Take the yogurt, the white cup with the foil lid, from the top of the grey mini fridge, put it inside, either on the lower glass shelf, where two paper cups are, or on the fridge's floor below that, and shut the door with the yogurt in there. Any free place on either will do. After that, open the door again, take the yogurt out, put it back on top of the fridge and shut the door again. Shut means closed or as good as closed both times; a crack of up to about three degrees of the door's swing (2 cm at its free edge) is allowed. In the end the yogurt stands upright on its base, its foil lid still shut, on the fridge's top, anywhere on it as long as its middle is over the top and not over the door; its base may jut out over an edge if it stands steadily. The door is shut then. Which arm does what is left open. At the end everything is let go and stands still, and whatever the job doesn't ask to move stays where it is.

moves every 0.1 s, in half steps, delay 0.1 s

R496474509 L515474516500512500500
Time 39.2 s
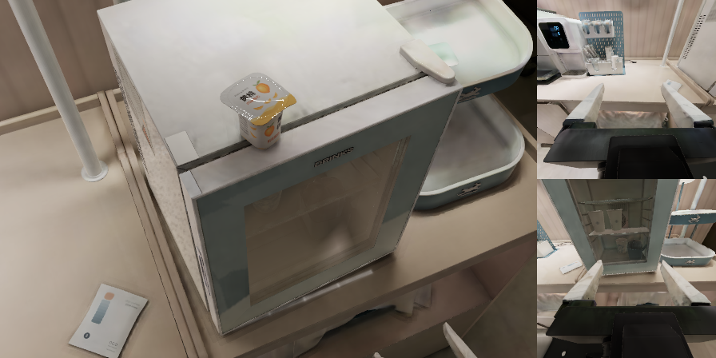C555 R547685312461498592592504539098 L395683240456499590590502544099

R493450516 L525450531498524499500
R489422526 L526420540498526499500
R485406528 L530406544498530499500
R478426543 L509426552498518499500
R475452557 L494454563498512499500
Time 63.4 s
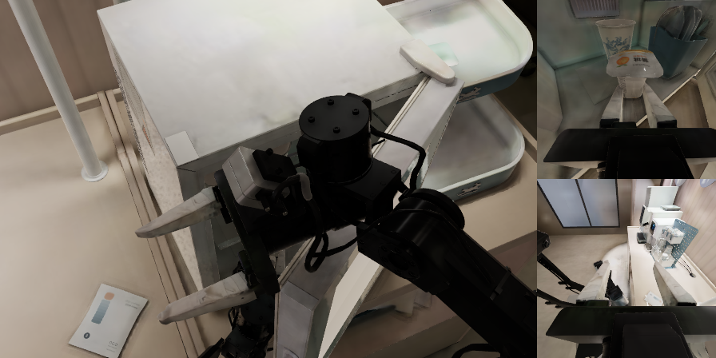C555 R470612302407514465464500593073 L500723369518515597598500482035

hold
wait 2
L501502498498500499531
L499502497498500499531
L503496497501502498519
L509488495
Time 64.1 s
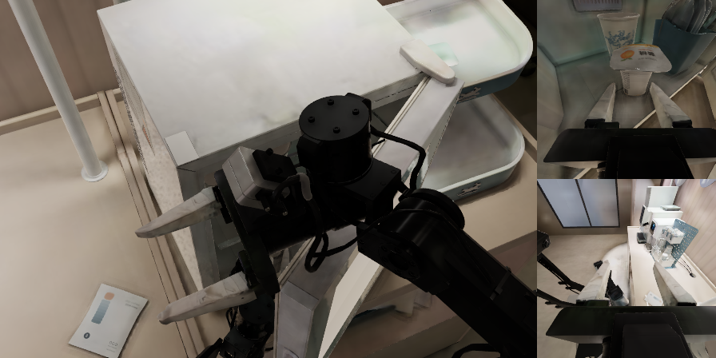C555 R470612302407514465464500593073 L498725369517517597599501483064

L503482473503504499500
L496478450503508499500
L491474432500510500500
L491464428500510500500
L488474453
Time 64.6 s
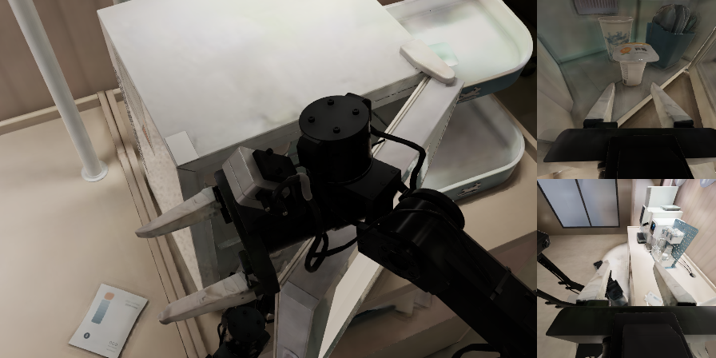C555 R470612302407514465464500593073 L497722358522517596597500477064

L489474456500506500500
L491468443501510498500
L490462434500510500500
L485438425501516498494
L484426414500522500494
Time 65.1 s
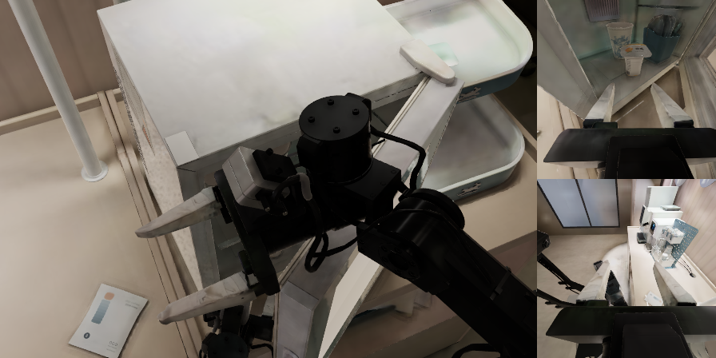C555 R470612302407514465464500593073 L491716345528518594596500471062

L475410414497526501485
L469402422497528501487
L466400425497528501481
L465404427497528501486
L481406421497530503484
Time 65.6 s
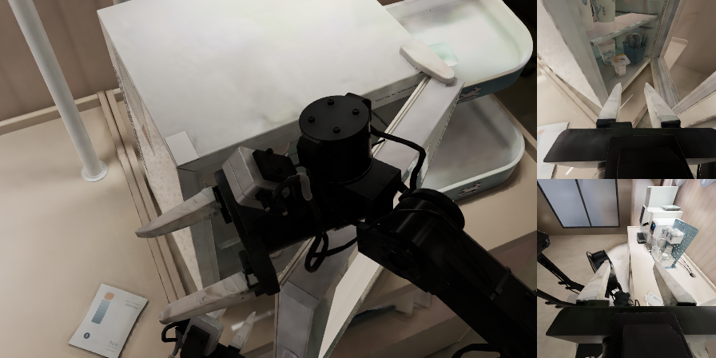C555 R470612302407514465464500593073 L486696326551523583585500448035

L493404418497530501490
L514406416498530499495
L525410415500530500500
L541416413502530501500
L556418414502530501500
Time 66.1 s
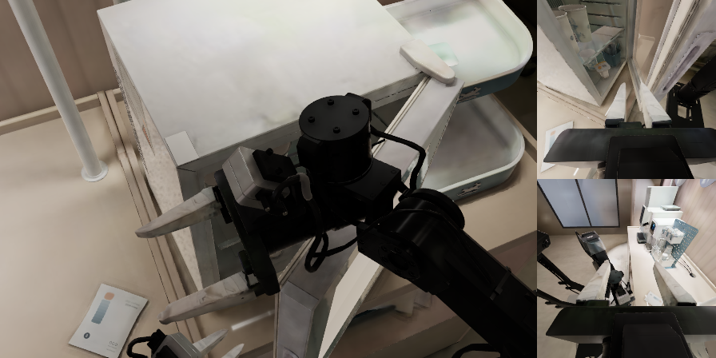C555 R470612302407514465464500593073 L489676305570529565568500427026

L564418412503530499500
L565420413503530499500
L570442433503520497500
L575462455503512497500
L565482468501508498500
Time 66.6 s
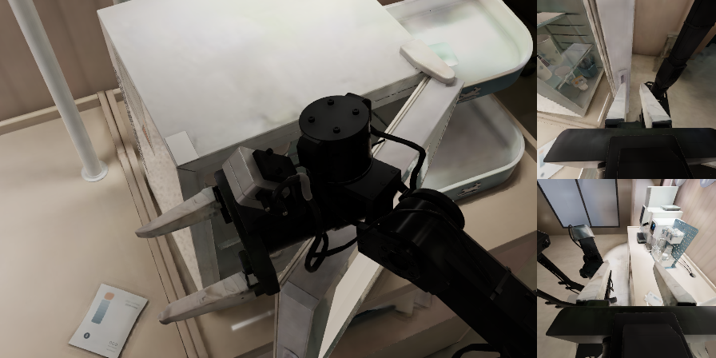C555 R470612302407514465464500593073 L503663291579528554556501417026

L563492491501506498500
L568494511
L544498533
L516502547
L475502550
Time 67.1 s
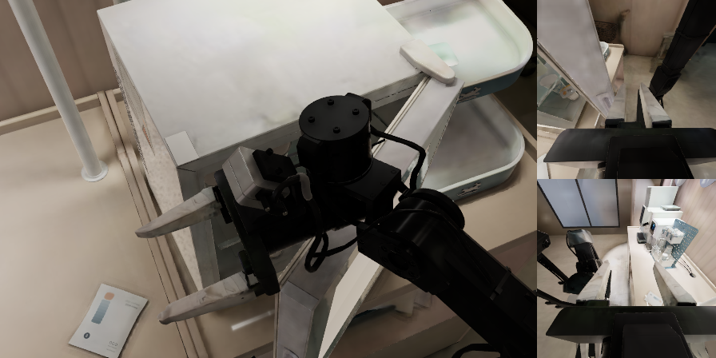C555 R470612302407514465464500593073 L514664295581529551554500416026

L446500548
L442500542501494498500
L444504541
L448502538
L450504537
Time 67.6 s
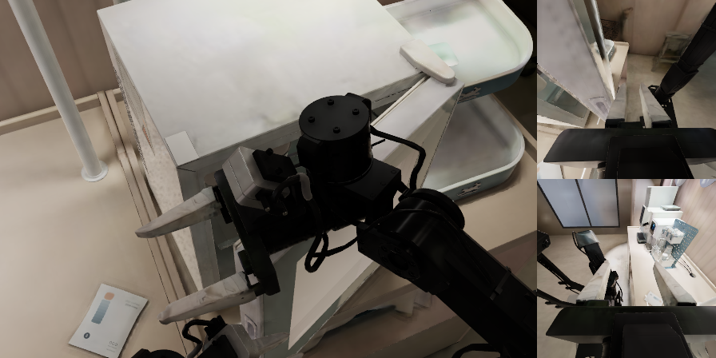C555 R470612302407514465464500593073 L502666306581529552554500416025

L451506541503496499500
L452510544
L458510540
L458510545
L458506549
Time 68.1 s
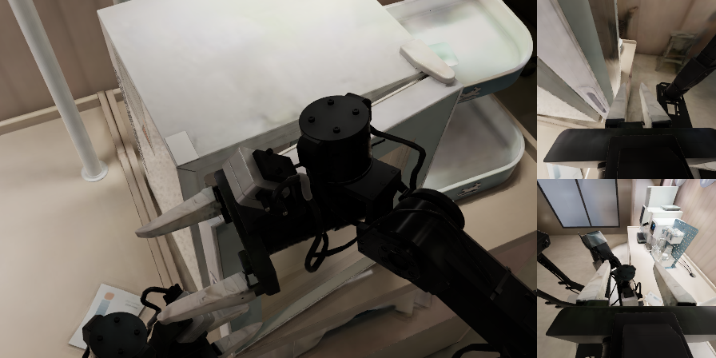C555 R470612302407514465464500593073 L491669316580529553555500417025

L463502547503498499500
L471502540
L476502533
L478502530
L481502527501498498500
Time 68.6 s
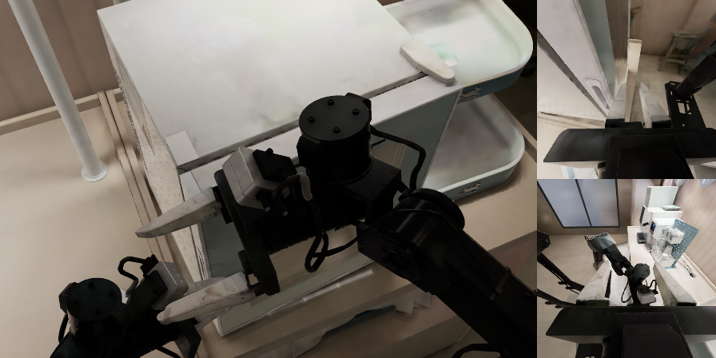C555 R470612302407514465464500593073 L483672326579529554557500418025

L494496513
L501494503
L489494491
L476496480503500499500
L458502477503496499500
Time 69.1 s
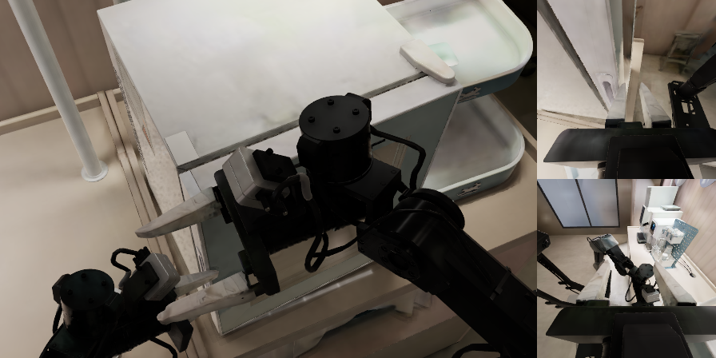C555 R470612302407514465464500593073 L480673327578530555557499418025

L454500479505494498500
L467500485
L475504493503498499500
L477502498503498497500
L473502501503496497500
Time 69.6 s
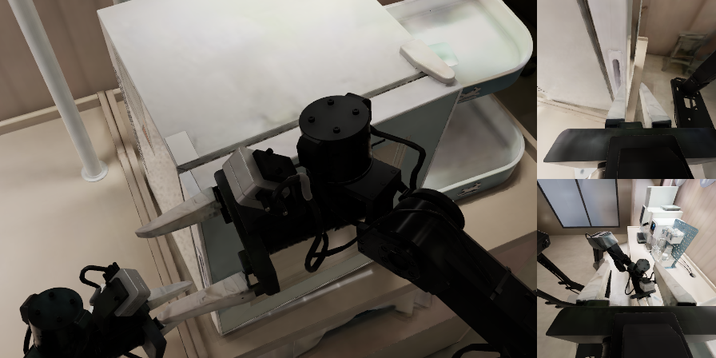C555 R470612302407514465464500593073 L471675325576528558561500421025

L478500499
L486498498503498497500
L487498499
L487498499503498499500
L487498499
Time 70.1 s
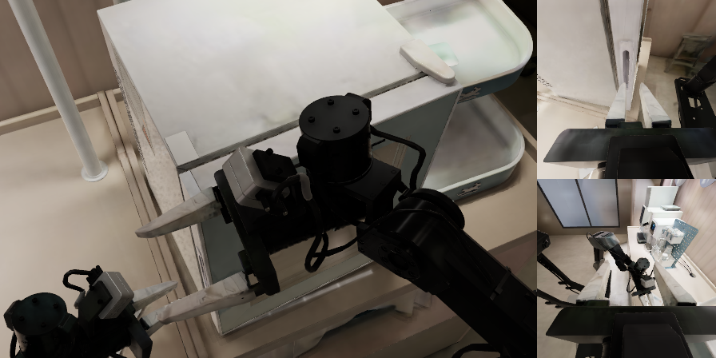C555 R470612302407514465464500593073 L467677326575527561563500422025

L487498499503498497500
L493496497
L500496496
L502494495
L502494496
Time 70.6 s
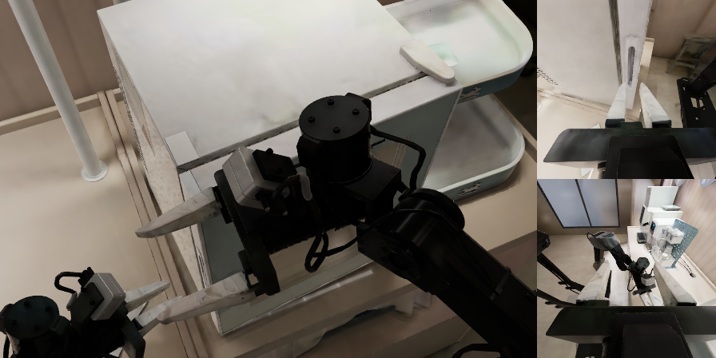C555 R470612302407514465464500593073 L465677326574526562564500423025

L503494497
L503494497
L502496496
L502496496
L501496498
L503498499
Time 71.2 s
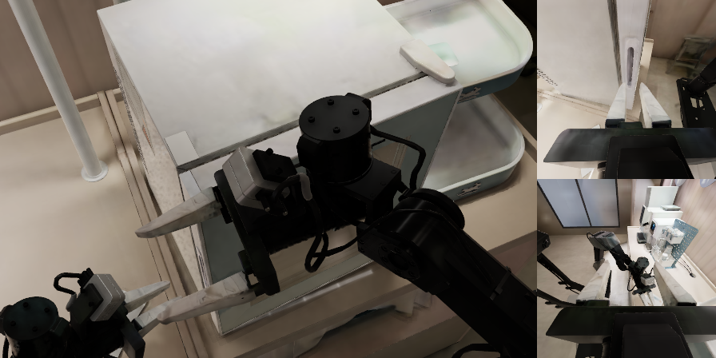C555 R470612302407514465464500593073 L465677326574525562564500423025

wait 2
L515500507497504507500
L531500514492510512500
L543492522492512512500
L547498521491512511500
L542500519494508508500
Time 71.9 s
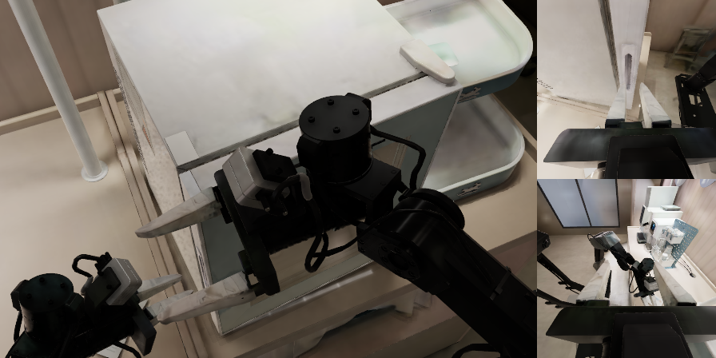C555 R470612302407514465464500593073 L471676329576535556559500419025

L535498516498506504500
L529500513
L527502512
L526504492
L523502473499498502500
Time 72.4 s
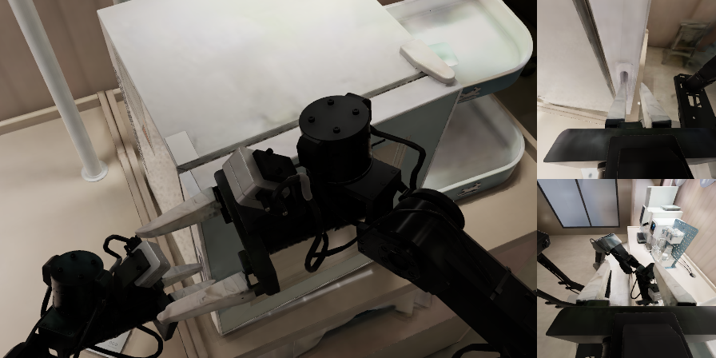C555 R470612302407514465464500593073 L476676332576536554558501418025

L541502448
L547500434499500502500
L542500440
L543500443499502502500
L544502445497498503500
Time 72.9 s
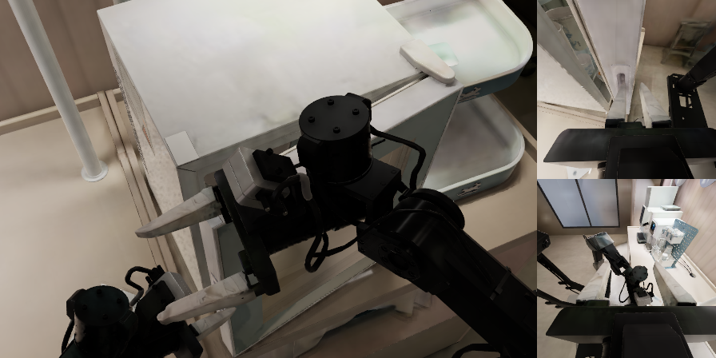C555 R470612302407514465464500593073 L485676320574538555559501420025

L543502447
L552500442499502502500
L554500443
L550500448499500502500
L554500448
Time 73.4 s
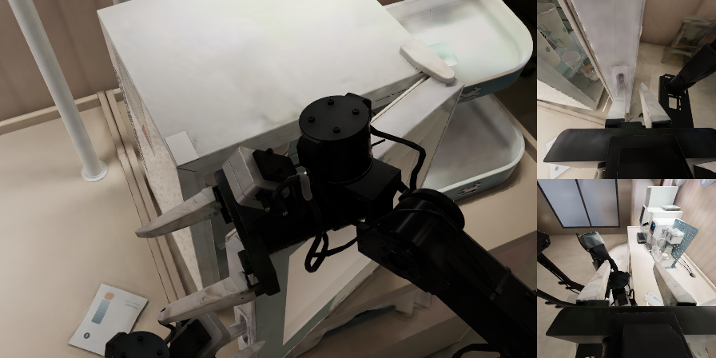C555 R470612302407514465464500593073 L496676308572540556561500421025

L558500449499498502500
L549500459
L542500464
L536500473499500502500
L508496473
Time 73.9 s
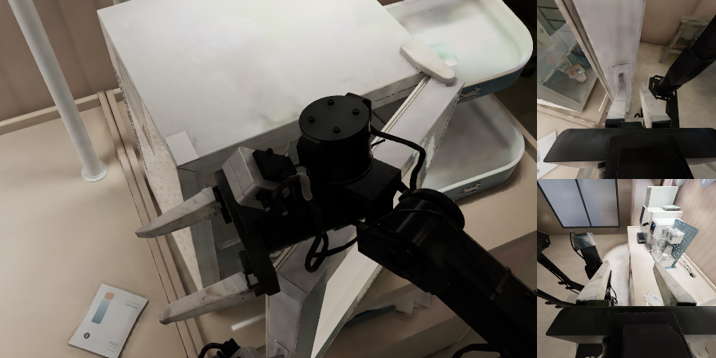C555 R470612302407514465464500593073 L506676299571541558563500422025

L484492467
L458502492503494499500
L448510518506488496500
L444528541504484495508
L446538552504480495508
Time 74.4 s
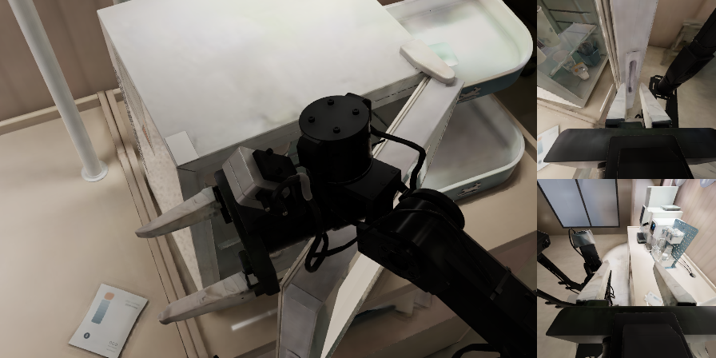C555 R470612302407514465464500593073 L498677299569537562567501425028

L452536553504482495500
L457542553504482495506
L459542556506480496506
L463544553505482498500
L472550553503482497507
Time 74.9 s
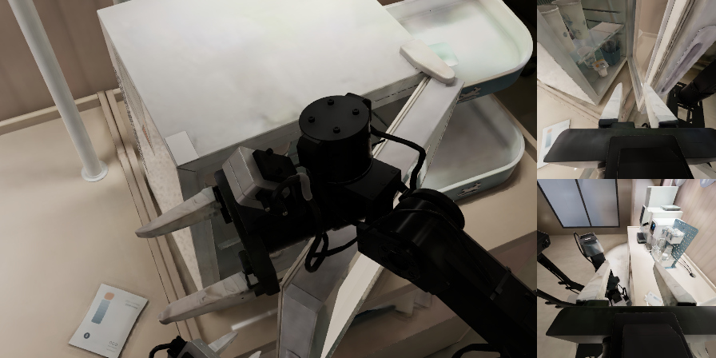C555 R470612302407514465464500593073 L489685312560529574577501437038

L479554556504480495507
L483556552503482497500
L493562550503482497508
L503558552505480498508
L512558547505484498500
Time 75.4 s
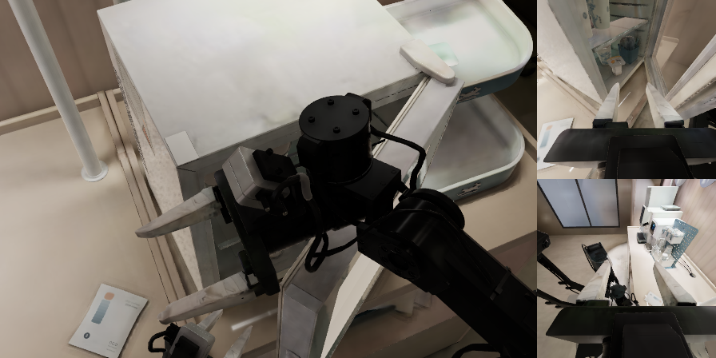C555 R470612302407514465464500593073 L485697325547523585587501451051

L517556545503486497508
L523556541503486497507
L525552537504486500500
L519536522503492499500
L518526519503494499508
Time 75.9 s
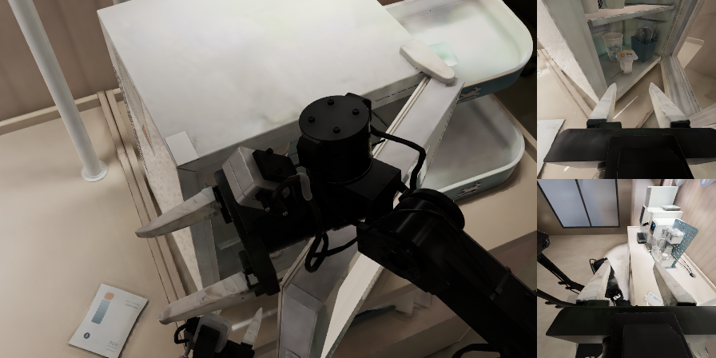C555 R470612302407514465464500593073 L488710335537521591593501462058

L512520521503492497508
L515520520503494497500
L513526515
L510518511502496501500
L508514510
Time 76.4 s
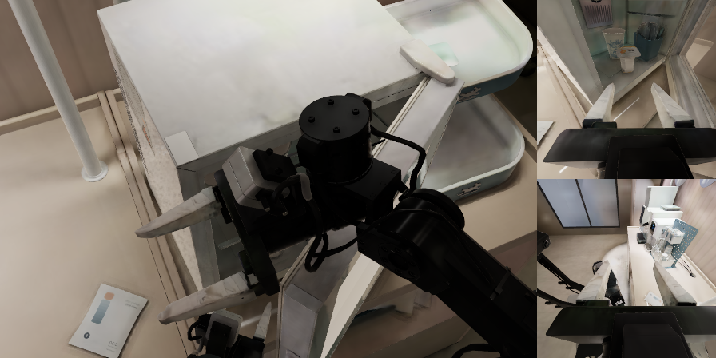C555 R470612302407514465464500593073 L490714339532518593595500468065

L510512507503498499500
L509514509503496499500
L509514509
L510512507
L505506502
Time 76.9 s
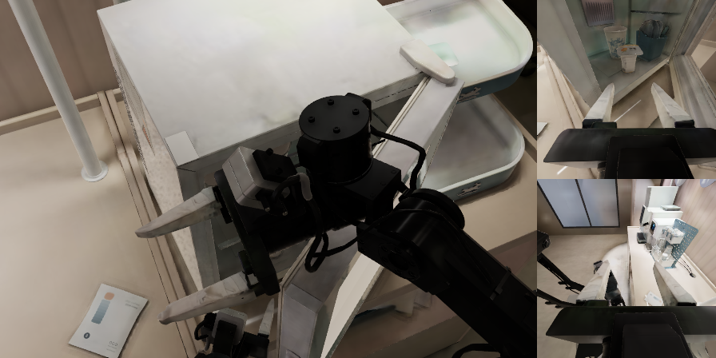C555 R470612302407514465464500593073 L491716341530516594595500470065

hold
hold
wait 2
L510510526500494500500
L516520553500492500500
L518526567500492500500
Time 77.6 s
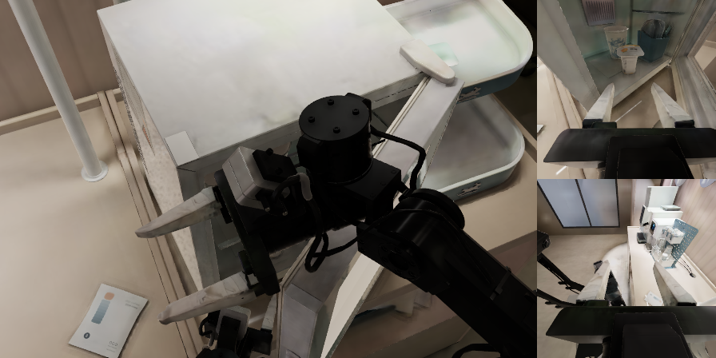C555 R470612302407514465464500593073 L494718346528516595596500472065

L515528570500490500500
L506516551500492500500
L504510546
L505508548500494500500
L506504555503492499500
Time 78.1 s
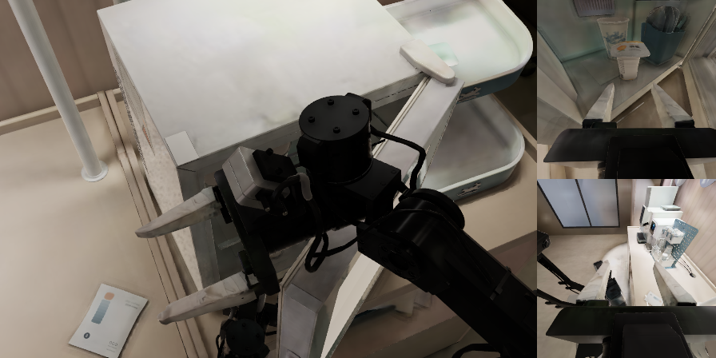C555 R470612302407514465464500593073 L498722358523517596597500477065

L506510555500492500500
L504510550500492500500
L501504547501492498500
L499500530503496499462
L496500514503498499462
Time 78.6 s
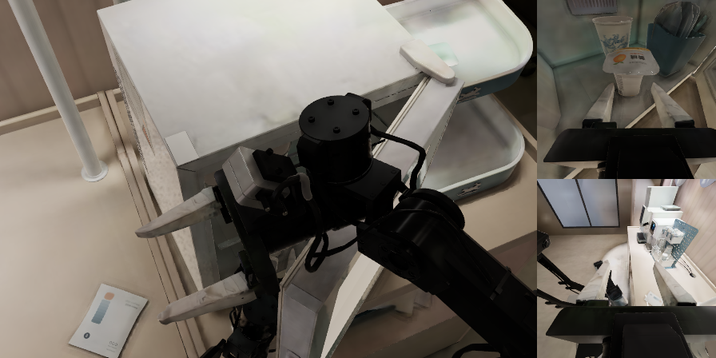C555 R470612302407514465464500593073 L501724369518516597598500482052

L493502506500498500476
L496500505500500500492
L496498505500500500495
L496498505500500500495
L495484502500500500495
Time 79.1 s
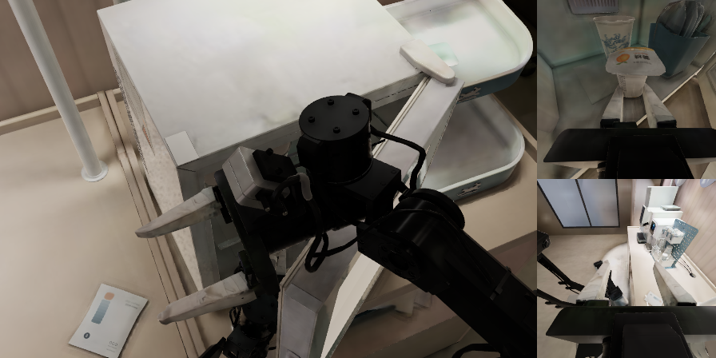C555 R470612302407514465464500593073 L500724369518517597598500482034

L495468498500500500505
L489462471500502500500
L485458445503506497500
L484464429503510499500
L483472425500510500500
